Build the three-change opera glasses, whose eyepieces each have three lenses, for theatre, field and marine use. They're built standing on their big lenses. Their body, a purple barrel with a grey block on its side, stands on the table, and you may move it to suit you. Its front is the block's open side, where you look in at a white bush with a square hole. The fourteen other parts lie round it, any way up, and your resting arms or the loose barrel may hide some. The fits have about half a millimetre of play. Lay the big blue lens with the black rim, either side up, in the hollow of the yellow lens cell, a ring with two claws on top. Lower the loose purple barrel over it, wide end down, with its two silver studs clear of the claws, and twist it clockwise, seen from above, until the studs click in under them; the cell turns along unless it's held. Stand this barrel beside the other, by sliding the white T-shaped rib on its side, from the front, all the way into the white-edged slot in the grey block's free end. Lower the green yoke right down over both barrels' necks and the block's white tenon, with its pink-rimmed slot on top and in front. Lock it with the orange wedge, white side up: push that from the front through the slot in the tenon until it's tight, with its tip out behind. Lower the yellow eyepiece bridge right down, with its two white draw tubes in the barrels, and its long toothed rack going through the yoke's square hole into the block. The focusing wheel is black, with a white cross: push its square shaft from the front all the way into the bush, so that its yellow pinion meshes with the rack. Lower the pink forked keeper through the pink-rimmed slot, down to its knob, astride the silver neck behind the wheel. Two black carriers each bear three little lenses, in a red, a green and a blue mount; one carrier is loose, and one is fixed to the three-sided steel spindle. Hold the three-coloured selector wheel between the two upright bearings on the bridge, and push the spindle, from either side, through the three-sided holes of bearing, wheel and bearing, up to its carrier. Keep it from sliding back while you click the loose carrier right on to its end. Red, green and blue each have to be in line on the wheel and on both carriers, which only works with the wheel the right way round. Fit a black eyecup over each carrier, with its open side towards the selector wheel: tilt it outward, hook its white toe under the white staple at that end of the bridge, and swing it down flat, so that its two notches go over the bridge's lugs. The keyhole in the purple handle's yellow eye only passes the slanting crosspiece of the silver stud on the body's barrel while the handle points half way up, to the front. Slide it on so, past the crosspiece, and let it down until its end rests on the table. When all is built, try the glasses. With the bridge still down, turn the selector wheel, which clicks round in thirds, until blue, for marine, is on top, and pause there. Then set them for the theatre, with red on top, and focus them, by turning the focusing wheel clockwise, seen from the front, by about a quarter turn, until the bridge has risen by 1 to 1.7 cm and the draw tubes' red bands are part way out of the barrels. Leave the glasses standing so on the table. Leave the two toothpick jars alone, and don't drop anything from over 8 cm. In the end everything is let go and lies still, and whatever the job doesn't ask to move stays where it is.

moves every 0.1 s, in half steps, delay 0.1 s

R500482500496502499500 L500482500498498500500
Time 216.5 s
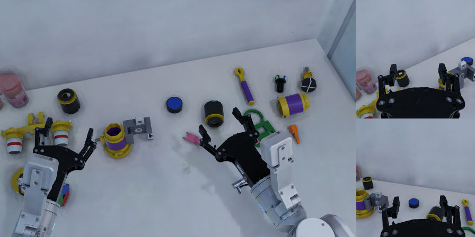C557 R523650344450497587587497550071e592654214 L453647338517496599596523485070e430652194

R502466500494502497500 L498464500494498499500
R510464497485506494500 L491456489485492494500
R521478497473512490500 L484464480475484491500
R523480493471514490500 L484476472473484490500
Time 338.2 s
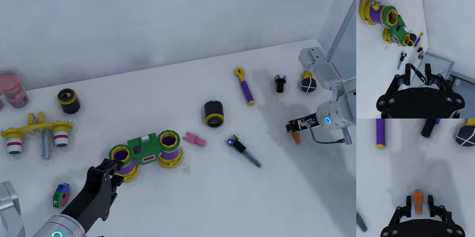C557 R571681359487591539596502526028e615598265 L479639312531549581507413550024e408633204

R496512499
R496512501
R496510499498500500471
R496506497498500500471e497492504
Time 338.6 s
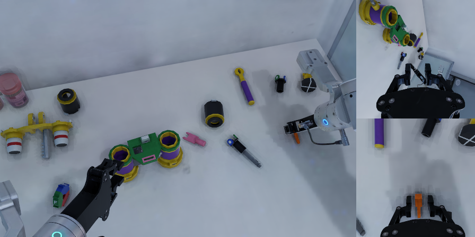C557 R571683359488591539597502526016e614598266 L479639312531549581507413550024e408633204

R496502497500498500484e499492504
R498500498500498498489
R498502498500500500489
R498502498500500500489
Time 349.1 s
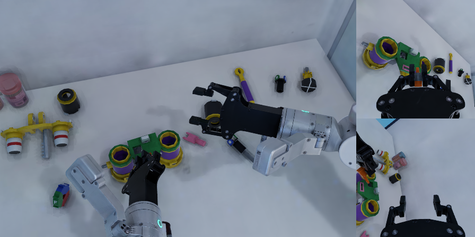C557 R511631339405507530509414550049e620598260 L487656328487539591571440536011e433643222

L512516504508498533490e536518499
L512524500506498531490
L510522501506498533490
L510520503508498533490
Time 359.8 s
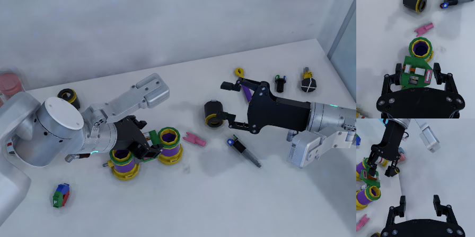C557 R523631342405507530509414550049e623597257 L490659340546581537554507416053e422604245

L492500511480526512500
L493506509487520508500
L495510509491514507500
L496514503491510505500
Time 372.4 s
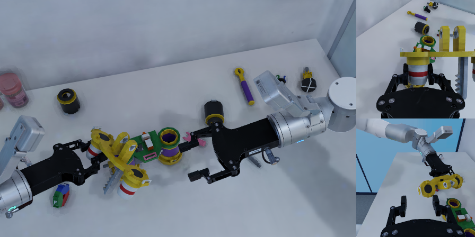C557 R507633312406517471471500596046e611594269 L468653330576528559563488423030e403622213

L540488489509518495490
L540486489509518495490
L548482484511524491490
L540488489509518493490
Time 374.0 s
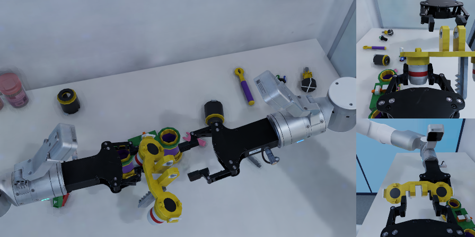C557 R507632312406517471471500596046e611592269 L491646322595510530530499405030e413626224

hold
hold
hold
hold
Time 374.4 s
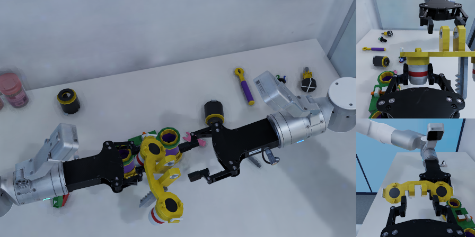C557 R507633312406517471471500596046e611592269 L491646322595510530530499405030e413626225

hold
R485502494
R473504490
R476504487
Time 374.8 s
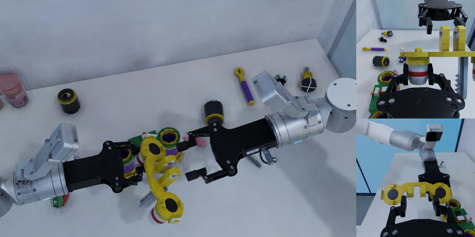C557 R504633311406517472471500596046e610592270 L491646322595510530530499405030e413626225

R481506489
R485506492
R487504492
R487506492
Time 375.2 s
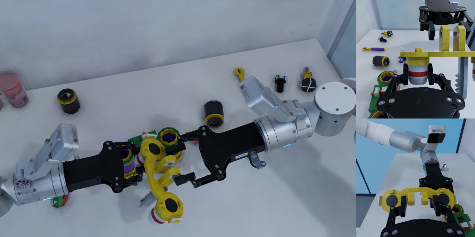C557 R501633310406517472471499596046e609593270 L491646322595510530530499405030e413626225

R487506492
R489506492
R493504495
R493504495
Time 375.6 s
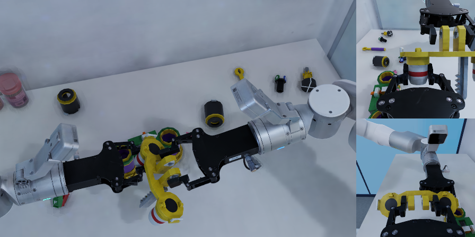C557 R499634310406517472471499596046e608593271 L491646322595510530530499405030e413626225

R495504495498500500460
R499504496498500500460
R500504500498500500467
R500502500500500500468
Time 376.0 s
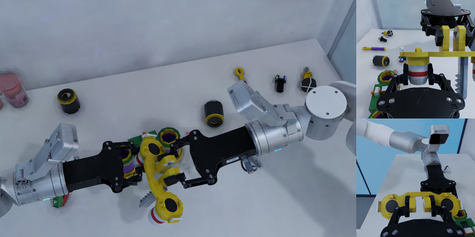C557 R498634309406517471471500596033e608593271 L491646322595510530530499405030e413626225

R500502500500500500468
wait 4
L500498500502502500514
L500498500502502500510
L500498500500500500507
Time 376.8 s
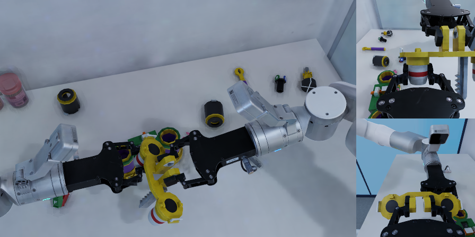C557 R498634309406516472471500596033e608593271 L491646321595510529529499404038e413626225

hold
hold
hold
L476500495
L455498488
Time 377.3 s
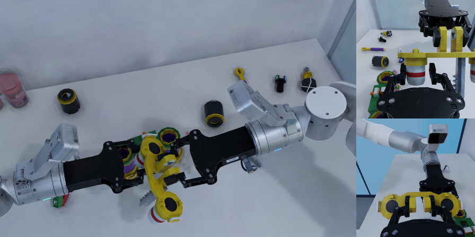C557 R498634309406517472471500596033e608593271 L490645321595509529529499404039e412625224

L438498484
L430500479501498504500
L444502483
R494498511497514494490 L466504485512500514500
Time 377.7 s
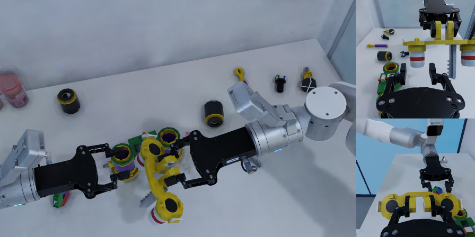C557 R498635309405518473473501596033e609592270 L477644318595511530530503405039e407623219

R489498523494528487490 L479508487523500523500
R492496527496532487490 L481508487525500525505
R492496527496532487490 L484510486525500525505
R492496527494532487490 L486512484527500528505
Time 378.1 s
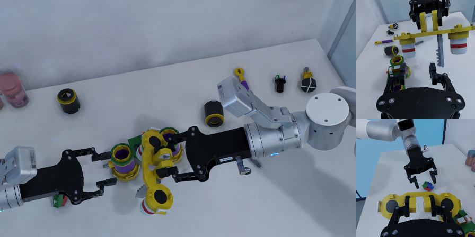C557 R495635315404526492493507600033e613590268 L474645316592521533528524407042e403620215

R490494527494532487490 L486514482525500527500
R490494527496532487490 L488514480525502525500
R491494525496530487490 L490516481525502525500
R491494525496530487490 L492518481525500525505
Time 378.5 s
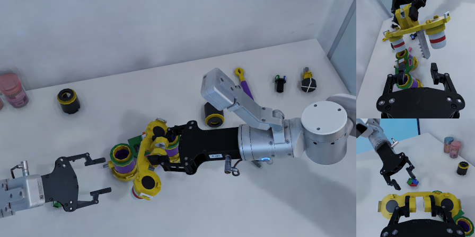C557 R493636321409537516521512597033e615586266 L471647313586532539520549415045e399617209

R488490527496532487490 L492518481525500525505
R488490527496532487490 L493520479525500527500
R487492524496530487490e489502509 L493520479525500527500
R483492522496530487490e482506514 L495518479525502525500
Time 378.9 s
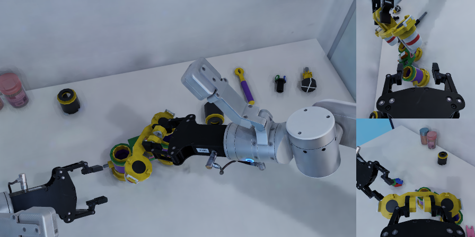C557 R492636327418546533543512589033e614585267 L470650310580539546510566426049e396615204

R483494522494532487490 L495520479525502525500
R483498522494530487490 L497520479525500525500
R483496524496530487490 L497520479525500525500
R483496524496530487490 L497520479525500525500
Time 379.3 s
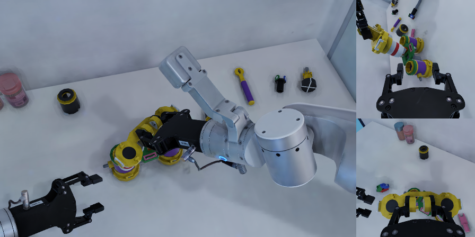C557 R490637332434557549565511575033e607585272 L469653307572543554496581441049e394612198

R481498524496530487490 L497520479525500525500
R482500528496530487490 L497520477523500525500
R484504526496530487490 L497522479523500525500
R487506522496530487490 L496520481523500523500
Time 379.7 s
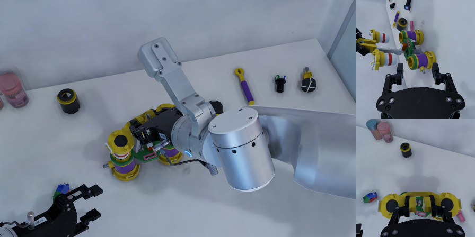C557 R488638337453565559582507558033e596584277 L468656304563545563479588458049e392610192

R488508517497524490490 L498518482520500519500
R488506513499518492490e454512514 L498516484514500516500
R495508509499514494490e466514510 L498514488510500513500
R496512503497512496490 L497510490511500511500
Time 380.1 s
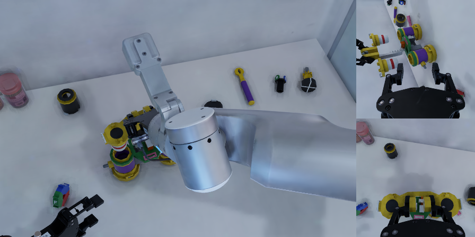C557 R486641339467570564590502544033e586585280 L467658301558544569468590470049e391609188

R499514506499512496490 L497512490513500512500
R499512506499510496490 L499512490512500514500
R501510504498508498490 L499510490507500509500
R501502504 L501506494
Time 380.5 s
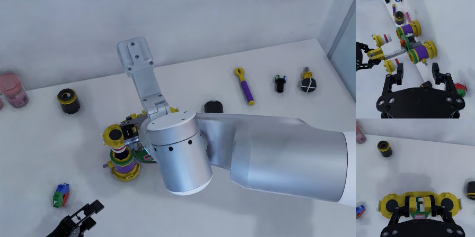C557 R485643340472571565592500539033e583586281 L467659300555542572461589477049e391608187

R501500504 L498506498
R501498504 L498504498
R504498503 L498504500
R504498503 L498504500
hold
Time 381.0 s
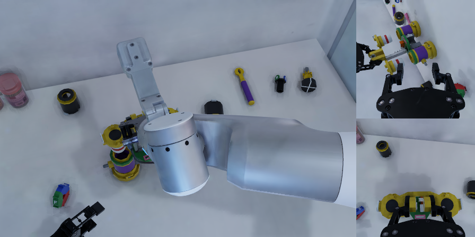C557 R486643340473571565592500538033e582587281 L467660300555543572461589477049e391608187

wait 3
R502504502502498500490
R502506500
R502510498
R500510498
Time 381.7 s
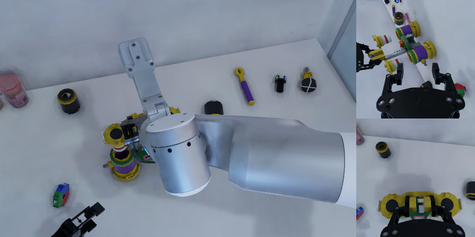C557 R486644340473570565592500539033e583587281 L467660300555543572461589477049e391608187

R500508498
R500508500
R498510500
R498512498
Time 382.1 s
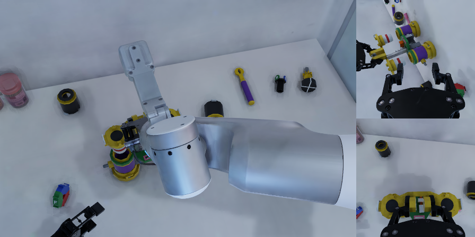C557 R486645340472570566592500539033e583587281 L467660300555543572461589477049e391608187

R500512498
R498510498e498490500
R498508500e498488500
R498504500
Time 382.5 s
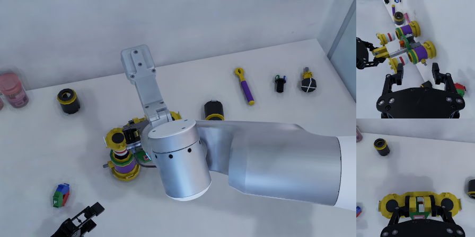C557 R486647340473571565592500539033e583587281 L467660300555543572461589477049e391608187

R498510500
R496514499
R498516498
R498512498
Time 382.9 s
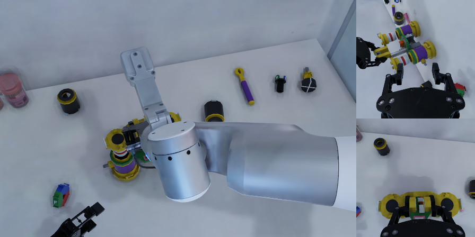C557 R486648340472570565592500539033e582587281 L467660300555543572461589477049e391608187

R498510498
R498510498
R498510500
R498512500
